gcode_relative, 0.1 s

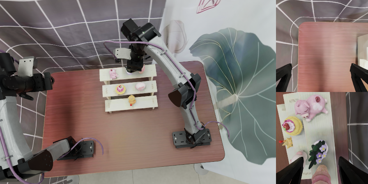R 348 -28 232, 0 30 -95, 99 -12 -3, 54. L 273 354 309, 46 -1 -89, 1 -100 1, 90. Camera -31 -33 941, 32 -2 -95, -10 -100 -1

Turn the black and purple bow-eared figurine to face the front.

T1 G91 G1 X-0.3 Y0.8 Z-2.9 A0.0 B0.4 C0.0 S54.2
